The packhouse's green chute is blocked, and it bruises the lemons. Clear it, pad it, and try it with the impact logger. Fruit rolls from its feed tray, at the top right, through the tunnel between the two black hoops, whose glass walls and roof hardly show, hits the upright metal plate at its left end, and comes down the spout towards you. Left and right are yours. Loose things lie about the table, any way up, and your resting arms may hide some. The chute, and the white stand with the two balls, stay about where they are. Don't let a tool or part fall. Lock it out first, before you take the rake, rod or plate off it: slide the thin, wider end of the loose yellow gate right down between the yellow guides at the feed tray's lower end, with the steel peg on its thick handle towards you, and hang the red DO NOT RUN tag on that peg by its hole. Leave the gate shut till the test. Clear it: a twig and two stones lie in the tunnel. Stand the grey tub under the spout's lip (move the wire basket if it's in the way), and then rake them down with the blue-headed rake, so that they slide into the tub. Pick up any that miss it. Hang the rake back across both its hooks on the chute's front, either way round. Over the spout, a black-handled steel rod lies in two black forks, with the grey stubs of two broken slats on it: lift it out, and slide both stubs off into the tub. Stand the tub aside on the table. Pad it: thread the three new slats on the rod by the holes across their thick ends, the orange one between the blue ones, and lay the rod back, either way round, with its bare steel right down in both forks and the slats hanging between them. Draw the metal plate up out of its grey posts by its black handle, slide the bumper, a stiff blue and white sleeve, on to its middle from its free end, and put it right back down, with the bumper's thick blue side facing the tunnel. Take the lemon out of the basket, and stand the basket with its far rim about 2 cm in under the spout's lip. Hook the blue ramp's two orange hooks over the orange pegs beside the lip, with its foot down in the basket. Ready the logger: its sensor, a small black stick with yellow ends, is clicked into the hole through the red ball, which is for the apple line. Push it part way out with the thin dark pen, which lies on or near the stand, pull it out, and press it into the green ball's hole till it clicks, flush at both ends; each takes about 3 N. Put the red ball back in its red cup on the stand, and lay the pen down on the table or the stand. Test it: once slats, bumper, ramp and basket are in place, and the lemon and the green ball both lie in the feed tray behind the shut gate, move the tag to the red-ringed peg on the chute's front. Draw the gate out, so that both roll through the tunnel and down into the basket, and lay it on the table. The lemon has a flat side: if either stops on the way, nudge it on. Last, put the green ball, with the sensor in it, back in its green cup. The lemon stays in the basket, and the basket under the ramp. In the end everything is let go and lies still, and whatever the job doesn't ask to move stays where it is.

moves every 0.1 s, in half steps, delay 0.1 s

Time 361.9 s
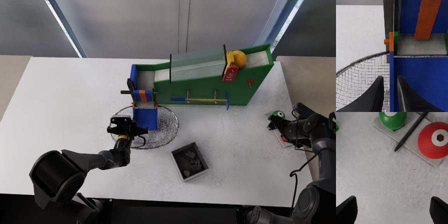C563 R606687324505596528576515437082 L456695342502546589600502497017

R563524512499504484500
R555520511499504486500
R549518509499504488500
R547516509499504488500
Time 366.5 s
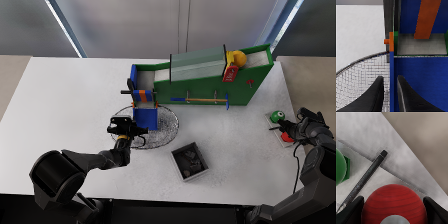C563 R630712332523594526574500433065 L456695342502546589600502497017

R498502496498498500489
R498502496
R498502496
R498502496
R498502496
R498502496
R498502496
R498502496
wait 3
R498472498 L512476469506514504540
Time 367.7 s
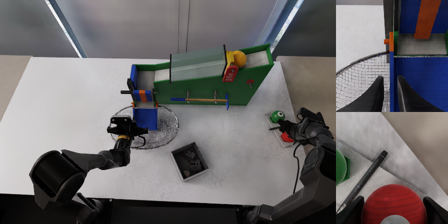C563 R630712332524593527574500433065 L456695342502546589600502497017

R498442498 L524454438512528505540
R470424498504490502490 L533438416518538507540
R446412505510480501490 L537430412522542507532
R429424514518474503490 L536436424522538507519
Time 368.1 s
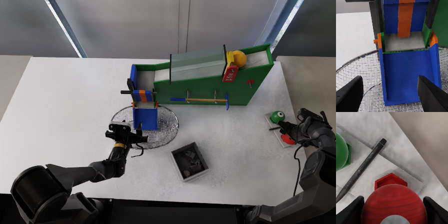C563 R626705328520595524578499437065 L460687329517540590598504480077

R417444513518470503490 L532446436520534507506
R414460509516470505490 L531454446516530507500
R416462509516472505490 L531460452516526505500
R416460509518472505490 L533468454514526505500
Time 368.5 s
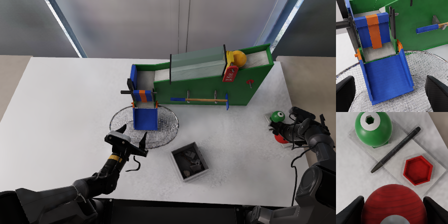C563 R611699327511594531587506451065 L466678319533531589592510462082

R418460509518472503490 L533472456512526505500
R416462509518470503490 L538472462514528505500
R416460509518470505490 L542476463514528505500
R416460509518472505490 L546482465514528505500
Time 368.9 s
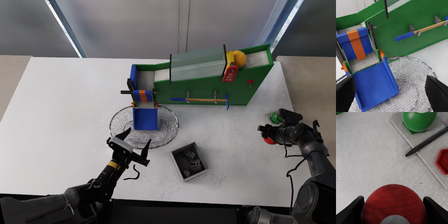C563 R596696325502593537594511468065 L471674312545525585585515450082

R416460509518472505490 L552486469516530507500
R414462507518472505490 L555486475516530505500
R416462507516472505490 L557488479516530505500
R414462507516472507490 L561492480516530503500
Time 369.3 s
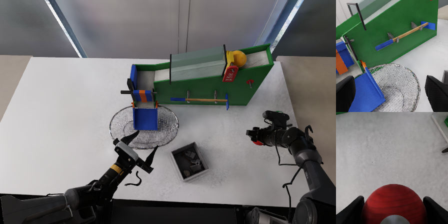C563 R581693323492591541598516485065 L479672307559521578575522438082

R414460507516472507490 L563492484516528503500
R414460505518472507490 L563490488516528501500
R414460505518474507490 L566486490516528499500
R414460505516474507490 L568482490516528499500
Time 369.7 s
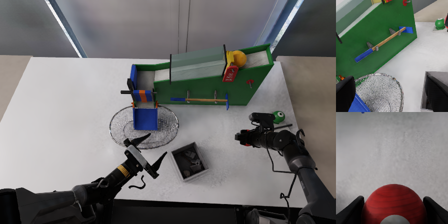C563 R567689322481588543598520503065 L488673304570518569563529428082

R414460505516474507490 L567482488518528499500
R412460503516472507490 L548484495512520497500
R410460503517472509490 L526488500508510496500
R410458503517472509490 L512490503504504496500
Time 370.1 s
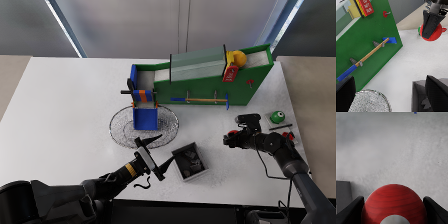C563 R552686320471586543595522521065 L495672302578515561553535423082

R410458503517474509490 L508490506
R410456505517474509490 L506492508
R410454509519474511490 L506492508
R411450513521474511490 L506492506
